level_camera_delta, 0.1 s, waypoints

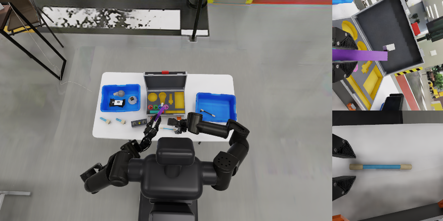R 76 1305 274, -27 96 4, 13 0 99, 33. L -66 1165 339, 36 26 90, 84 32 -43, 21. Camera 1330, 0 95 32, 100 0 0

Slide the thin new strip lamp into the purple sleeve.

R500506498500501500499 L500500500500500500487
